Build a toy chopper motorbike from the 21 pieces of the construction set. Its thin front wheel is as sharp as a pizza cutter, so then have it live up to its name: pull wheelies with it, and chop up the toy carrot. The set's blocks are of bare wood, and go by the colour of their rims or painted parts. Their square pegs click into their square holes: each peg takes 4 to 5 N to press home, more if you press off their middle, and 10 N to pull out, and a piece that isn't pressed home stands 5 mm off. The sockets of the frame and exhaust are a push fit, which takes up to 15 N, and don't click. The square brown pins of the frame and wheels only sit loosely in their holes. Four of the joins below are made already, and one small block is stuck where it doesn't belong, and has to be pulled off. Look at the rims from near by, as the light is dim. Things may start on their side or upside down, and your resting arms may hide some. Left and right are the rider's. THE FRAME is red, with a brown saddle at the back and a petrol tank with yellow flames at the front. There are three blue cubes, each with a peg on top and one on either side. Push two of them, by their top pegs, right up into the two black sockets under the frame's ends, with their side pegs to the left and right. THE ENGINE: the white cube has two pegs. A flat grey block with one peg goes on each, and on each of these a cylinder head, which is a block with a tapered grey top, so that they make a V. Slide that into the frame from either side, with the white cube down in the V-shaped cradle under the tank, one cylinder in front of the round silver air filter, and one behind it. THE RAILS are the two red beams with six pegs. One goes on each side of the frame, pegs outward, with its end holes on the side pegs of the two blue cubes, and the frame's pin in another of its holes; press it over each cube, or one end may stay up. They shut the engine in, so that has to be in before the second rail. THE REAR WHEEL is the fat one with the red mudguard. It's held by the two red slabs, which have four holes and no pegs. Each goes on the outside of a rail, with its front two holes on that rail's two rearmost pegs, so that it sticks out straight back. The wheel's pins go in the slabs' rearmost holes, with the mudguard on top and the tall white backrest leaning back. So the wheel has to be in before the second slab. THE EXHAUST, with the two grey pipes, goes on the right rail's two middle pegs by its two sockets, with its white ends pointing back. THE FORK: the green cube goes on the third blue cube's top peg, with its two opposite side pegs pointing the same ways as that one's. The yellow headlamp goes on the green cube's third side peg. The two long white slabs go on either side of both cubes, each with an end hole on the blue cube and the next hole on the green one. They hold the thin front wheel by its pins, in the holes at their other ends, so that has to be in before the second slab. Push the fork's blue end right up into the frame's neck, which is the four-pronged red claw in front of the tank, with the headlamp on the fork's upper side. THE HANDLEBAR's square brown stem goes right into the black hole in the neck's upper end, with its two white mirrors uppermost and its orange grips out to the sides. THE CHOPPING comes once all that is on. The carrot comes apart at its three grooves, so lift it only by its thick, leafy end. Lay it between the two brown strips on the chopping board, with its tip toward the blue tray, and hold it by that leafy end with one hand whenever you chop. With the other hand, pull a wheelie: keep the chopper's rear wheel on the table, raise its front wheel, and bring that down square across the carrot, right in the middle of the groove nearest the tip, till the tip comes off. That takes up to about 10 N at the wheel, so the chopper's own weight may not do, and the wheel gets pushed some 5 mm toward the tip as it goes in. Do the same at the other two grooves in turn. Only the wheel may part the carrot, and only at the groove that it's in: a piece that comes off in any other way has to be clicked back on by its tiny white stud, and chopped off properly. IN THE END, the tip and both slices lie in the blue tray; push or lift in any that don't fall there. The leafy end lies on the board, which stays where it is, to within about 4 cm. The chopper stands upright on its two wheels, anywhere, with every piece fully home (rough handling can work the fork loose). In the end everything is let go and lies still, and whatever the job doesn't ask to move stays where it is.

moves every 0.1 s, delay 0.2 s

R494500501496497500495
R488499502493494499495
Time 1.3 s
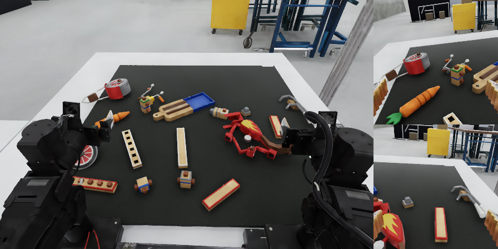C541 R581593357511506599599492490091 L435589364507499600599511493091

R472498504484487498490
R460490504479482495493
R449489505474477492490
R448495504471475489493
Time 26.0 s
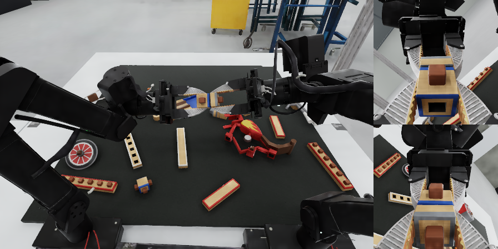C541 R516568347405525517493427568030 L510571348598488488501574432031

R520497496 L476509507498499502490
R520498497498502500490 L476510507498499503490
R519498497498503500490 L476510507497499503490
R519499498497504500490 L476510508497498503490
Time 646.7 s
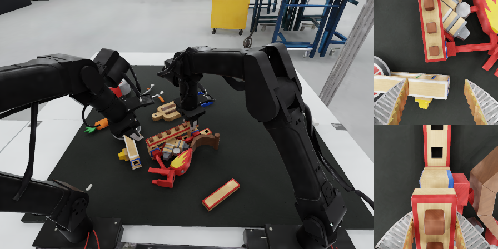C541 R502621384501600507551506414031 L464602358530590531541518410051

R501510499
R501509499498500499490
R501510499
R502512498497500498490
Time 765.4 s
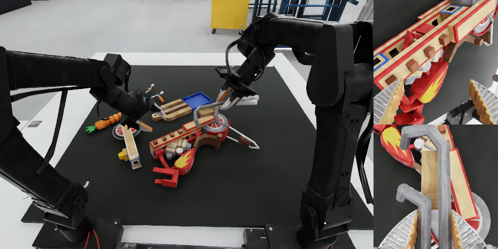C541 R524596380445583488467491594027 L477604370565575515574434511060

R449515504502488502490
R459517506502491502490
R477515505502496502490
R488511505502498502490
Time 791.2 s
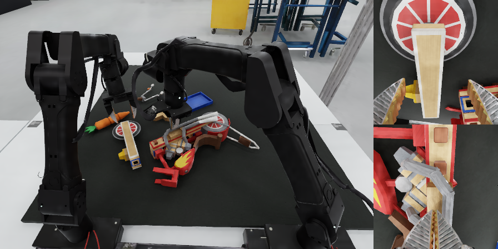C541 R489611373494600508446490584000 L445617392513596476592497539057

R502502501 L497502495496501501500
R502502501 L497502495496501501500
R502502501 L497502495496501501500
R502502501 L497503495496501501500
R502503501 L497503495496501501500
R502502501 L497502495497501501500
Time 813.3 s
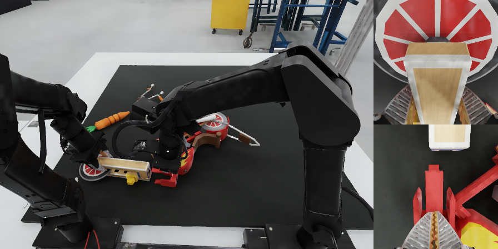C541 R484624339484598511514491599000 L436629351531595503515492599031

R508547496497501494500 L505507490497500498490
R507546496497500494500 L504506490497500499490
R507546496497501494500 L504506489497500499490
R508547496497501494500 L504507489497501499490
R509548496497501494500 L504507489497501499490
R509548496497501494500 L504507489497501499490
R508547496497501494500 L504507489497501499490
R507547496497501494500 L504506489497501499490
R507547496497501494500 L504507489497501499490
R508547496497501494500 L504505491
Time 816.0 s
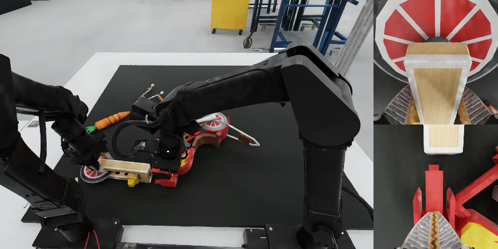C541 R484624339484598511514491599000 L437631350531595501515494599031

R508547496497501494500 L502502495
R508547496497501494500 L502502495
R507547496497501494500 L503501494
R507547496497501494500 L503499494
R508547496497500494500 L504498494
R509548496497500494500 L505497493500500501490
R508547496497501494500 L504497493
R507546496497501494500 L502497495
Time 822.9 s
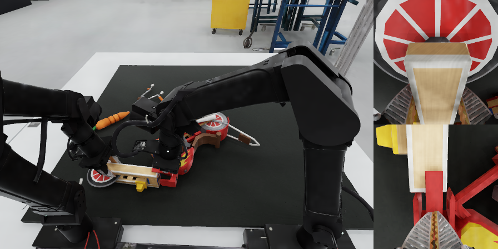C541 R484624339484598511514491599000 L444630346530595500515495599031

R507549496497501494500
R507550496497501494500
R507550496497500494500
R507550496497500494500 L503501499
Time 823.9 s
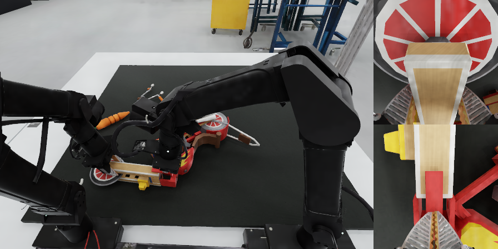C541 R484624339484598511514491599000 L446630347531595501515494599031

R507550496497501494500 L507500498
R507550496498501494500 L507500498
R507550496497501494500 L506500498
R508550496497500494500 L506499498
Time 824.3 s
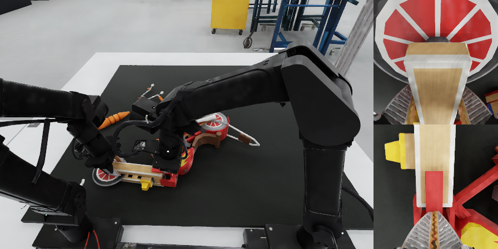C541 R484624339484598511514491599000 L449630346531595501515494599031

R507550496497500494500 L506499498
R507550496497501494500 L506499499
R507550496497501494500 L507499499
R507549496497501494500 L500500500
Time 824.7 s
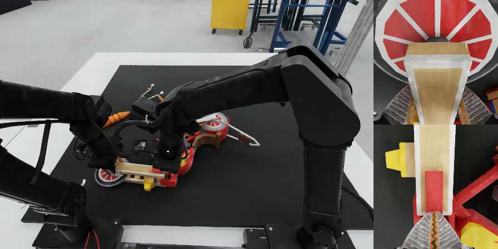C541 R484624339484598511514491599000 L450630346531595501515494599031

R507550496497500494500 L500500500
R507549496497500494500
R507549496497501494500
R507549496497501494500 L502500499
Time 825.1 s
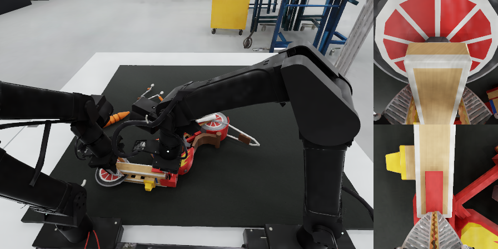C541 R484624339484598511514491599000 L451630346531595501515494599031

R508549496497501494500 L504500499
R508549496497500494500 L506500499
R507549496497500494500 L507500499
R507549496497501494500 L510499498500501498490
R507549496498501494500 L510498497499501497490
R507549496498501494500 L510498497499501496490
R507549496497500494500 L512497496499501495490
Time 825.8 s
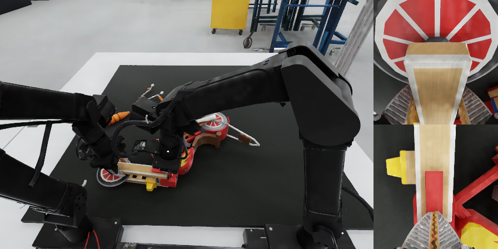C541 R484624339484598511514491599000 L452630346531595501515494599031

R507549496497500494500 L514497495498501493490
R507548496497500494500 L515496495498502492490
R507548496497501494500 L517495494498502491490
R507549496497501494500 L519494493497502490490
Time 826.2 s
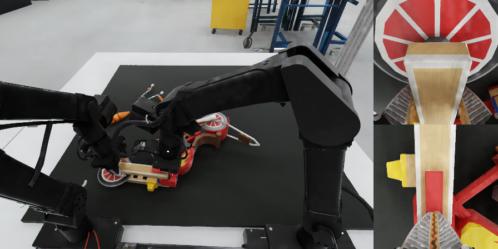C541 R484624339484598511514491599000 L452630346531595501515494599031

R508549496497501494500 L520494492497502489490
R508549496497500494500 L522493491497503487490
R507549496497500494500 L525492490496503486490
R507549496497501494500 L526491490496503486490
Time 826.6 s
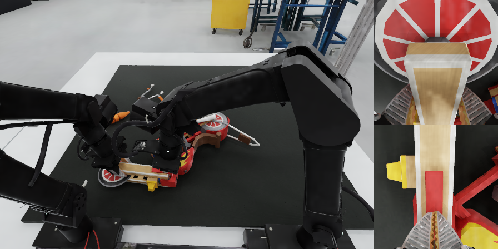C541 R484624339484598511514491599000 L453630345531595501515494599031

R507549496497501494500 L527490489496504484490
R507549496497501494500 L529489488495504483490
R507549496497500494500 L530489488495504483490
R507549496497500494500 L532487487495505481490
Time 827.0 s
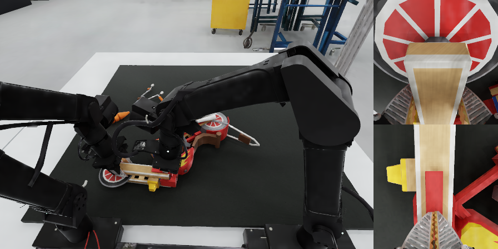C541 R484624339484598511514491599000 L453630345532595501515494599031

R508549496497501494500 L534486486494505480490
R508549496497501494500 L534486485494505479490
R507548496498501494500 L536484484493505478490
R507548496497501494500 L539483483493506476490
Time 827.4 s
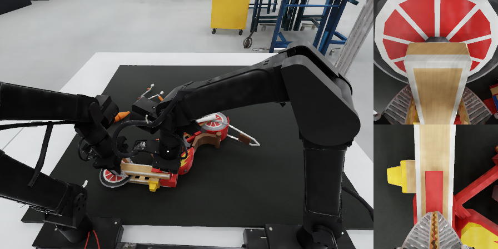C541 R484624339484598511514491599000 L454630345532595501515494599031

R507548496497500494500 L500500500500500500490
R507548496497500494500
R508549496497501494500
R508549496497501494500 L502499499
R507548496497500494500 L501500500500500499522
R507548496497501494500 L500500500500500500522
R507548496497501494500 L500500500500500500520
R508548496497501494500
R508548496497500494500 L498501499
R508547496497500494500 L498501498
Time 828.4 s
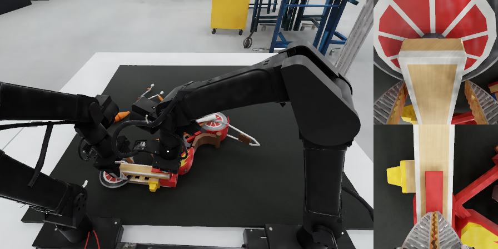C541 R484624339484598511514491599000 L454630346533594501515494599052

R507547496497501494500 L498501499
R507547496498501494500 L498501498
R508547496497501494500 L498501498
R508547496497500494500 L498501498
R507546496497500494500 L498501499
R508546496497501494500 L498501498
R508547496497501494500 L498501499
R509547496497501494500 L498501498
R508547496497501494500 L498501498
R508546496497501494500 L498501498
R508546496497501494500 L498501499
R508547496497501494500 L498501498
R508547496497501494500 L498501498
R508547496497501494500 L498501498
R508547496497501494500 L498501498
R508547496497500494500 L498501498
R508547496497501494500 L498501499
R508547496497501494500 L498501498
R508547496497501494500 L498501499
R508547496497501494500 L499501498
R508547496497501494500 L498501499
R508542496497501494500 L496491499
R508537496497501494500 L494481498
R508533496497501494500 L492472498
R509530495497501493500 L491465501
R510527495497501493500 L490465499
R510522495497500493500 L490466496498502501500
R510523495497500493500 L493476494497502501500
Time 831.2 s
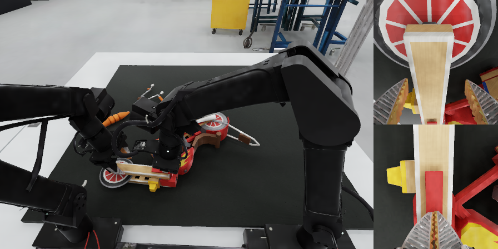C541 R484624339484598511514491599000 L453622347533594503514492599052

R510523495497501493500 L495485494498502501500
R510523495497501493500 L497492493498502501500
R510523495497501493500 L497493496
R510523495497501493500 L498494499
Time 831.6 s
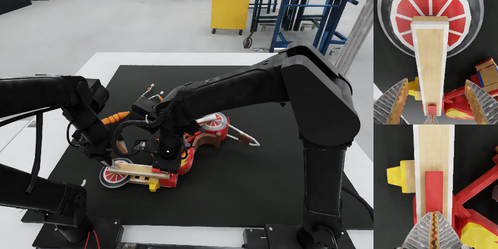C541 R484624339484598511514491599000 L451617346533595501514494599052

R510523495497500493500 L498494500
R510523495497500493500 L498494500
R510523495497501493500 L498494500
R510523495497501493500 L498494500
R510523495497501493500 L498494500
R510523495497500493500 L498494500
R510523495497500493500 L498494501
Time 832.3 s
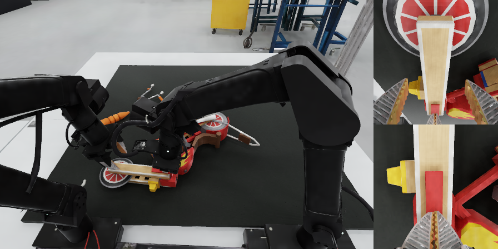C541 R484624339484598511514491599000 L451617345532595500514495599052

R510523495497501493500 L498496502
R510523495497501493500 L498498501
R510523495497501493500
R510523495497500493500
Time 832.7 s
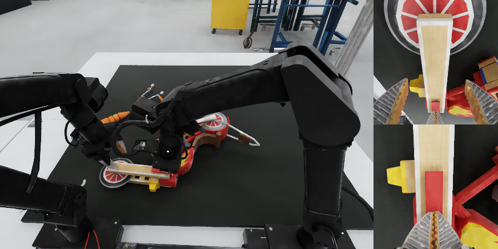C541 R484624339484598511514491599000 L451616345532595500515494599052

R510523495497500493500
R510523495497501493500
R510523495497501493500
R510523495497501493500
R510523495497500493500
R510523495497500493500
R510523495497501493500
R509520495497501493500 L501498509502504499500
R509517496497501493500 L502496517505508498500
R508508496497500494500 L505492538512518496496
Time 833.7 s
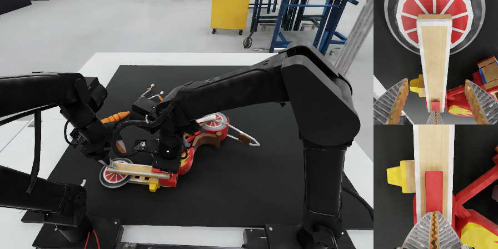C541 R484624339484598511514491599000 L451615346532595501516493599052

R507500497498500496500 L508491554517527494500
R505490498499500497500 L509489573525536493494
R503480499500500499500 L510489583531541492500
R506470501503496503516 L509492587535544493500
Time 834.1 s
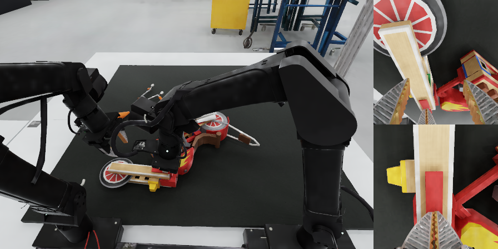C541 R484624339485598511514492599000 L451612359535594505535483592047

R510463503505492506516 L508494588537545493500
R519456507513485511533 L505497587539545495495
R526453509520478516521 L502499587540545497495
R529462511528473518531 L499503585542544499494
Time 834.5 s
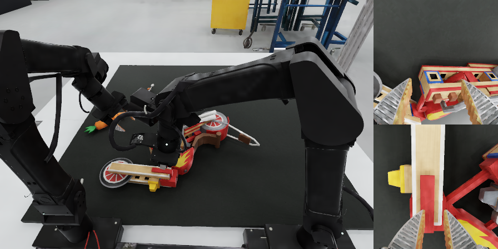C541 R484615342479597514509487599026 L451610384543589516565457563043

R522468517534470520520 L498505585543544501500
R515480521540471519528 L495509581544543503500
R511486523544472518518 L493511580545542504500
R508493523545475515510 L490514576546541506500
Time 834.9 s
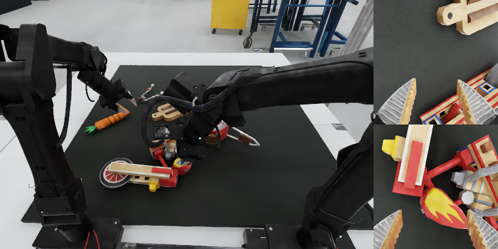C541 R497608344459586530488463592065 L448612407550582527582445516038

R505493524546478514500 L488516574546541507500
R502493523545481513500 L487520569547540509500
R501493522544484513500 L486521566548539510500
R499491519540488512500 L486524557546536511500
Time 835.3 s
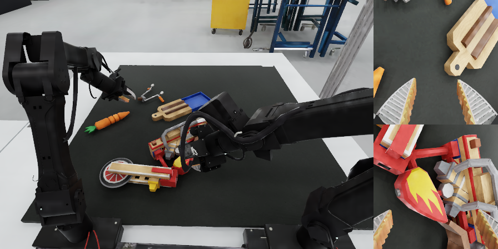C541 R503615348447572545474436572074 L442617426554576536584453472038

R497490517536490512500 L486524553545534512500
R494492513528493510500 L491519540538528510500
R493494510522495510500 L495513531531523507500
R491492508516496510500 L502506519521516503500
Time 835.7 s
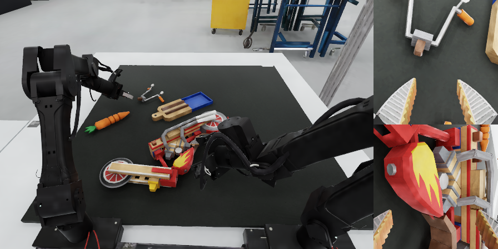C541 R507622352439555557469417547074 L435626442558567545573481434038

R492494506512497510500 L506502513515511500500
R494492504509498509500 L507503508510507498500
R495492500507498508500 L507504506507505497500
R496488499505498507500 L507505505505505496500
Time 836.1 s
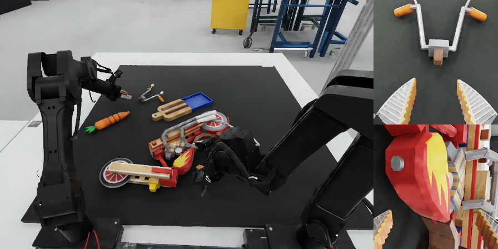C541 R506627355436547561470412536074 L433628447560563549564499423038

R497489497504498506500 L507506504504504496500
R498491496503498505500 L507506504504504496500
R499492496502499505500 L507507504504503495500
R500495495501499504500 L507507504503503495500
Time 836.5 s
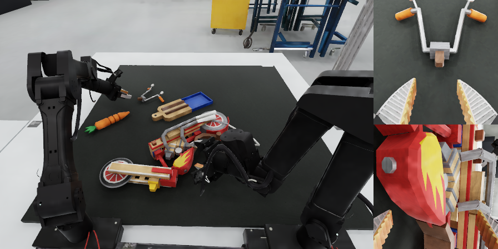C541 R505626356435543563472410533074 L433627447560563549563501422038

R500496495501499503500 L507507504503503495500
R500496494501498503500 L507507503503503495500
R501496494501498503500 L507507503503503495500
R501496495501498503500 L507507503503503495500
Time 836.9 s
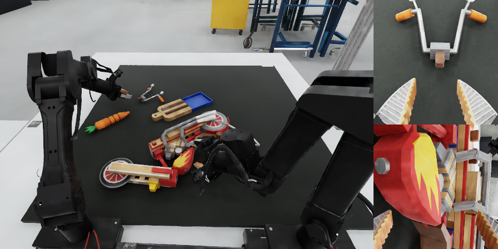C541 R505625356434542563473409532074 L433627447560563549563501422038

R501497494501499503500 L507507503503503495500
R500497494501499503500 L507507503503503495500
R500497494501498503500 L506508503502503496500
R501496494501498503500 L504508502501502497500
R500496494501498503500 L503505501
R500496494500499503500 L502500502
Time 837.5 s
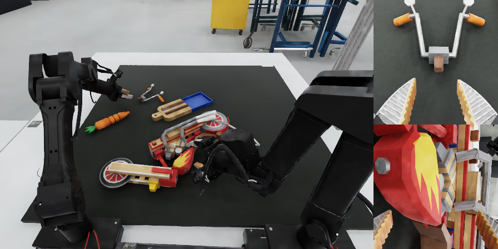C541 R505625356434542563473409532074 L434628448563560549561500421038

R500496494500499503500 L501498502
R500496494501499503500 L501499501
R500496494501498503500
R501496495501498503500
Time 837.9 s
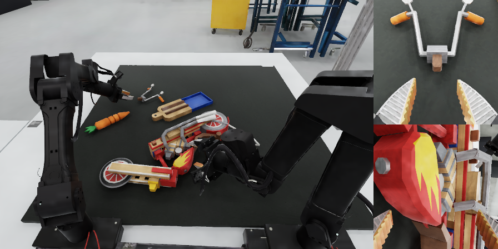C541 R505625356434541563473409532074 L434629448564559549560500420038

R500496494501498503500
R500496494500498503500
R501496494
R501497494
R501497494
R501497494
R501497494
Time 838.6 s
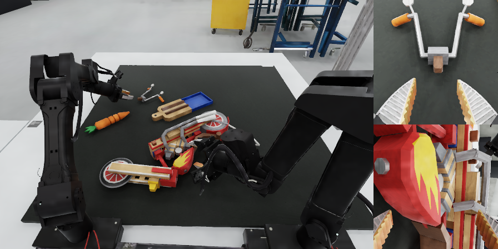C541 R505625356434541563473409532074 L434629448564558549560501420038

R501497494
R500496496
R499494497
R499494497
R499494497
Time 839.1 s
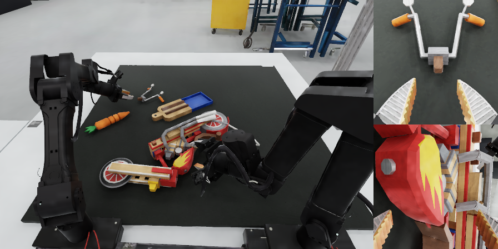C541 R505626355434542562473409532074 L434629448564558549560501420038

R498497498 L502502501
R497499499 L504504502
R496503500 L509508506
R496507500 L513512509
R495505501 L515516512
R494501502502499503500 L518513514499500500500
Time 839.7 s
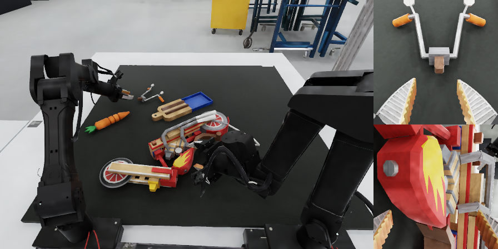C541 R505628355434542562472410533074 L434630448564558549561500421037

R493496502502499504500 L515505515
R494493502502499504500 L511500516
R494492502502499504500 L507499514502499502500
R494493501502499503500 L506501514502499502500
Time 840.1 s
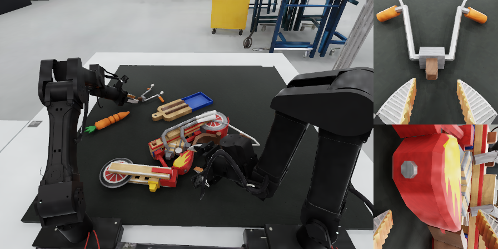C541 R505630356434543562472410533074 L439635450566558547560497420038

R495493501502500503500 L507503512501499503500
R495494501 L508504512501499503500
R495495501 L508503511501499503500
R496495501 L506502511502498503500
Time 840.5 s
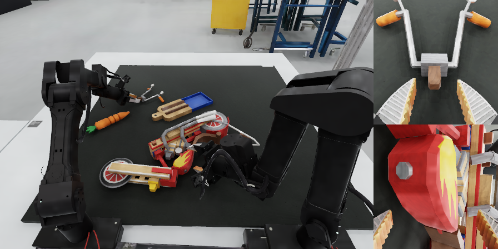C541 R504630356433542562473409532074 L441636452567558547559497419037

R496495501 L503501511502498503500
R496495501 L501500510502498503500
R496495501 L501501509501498503500
R496495501 L501500509501498504500
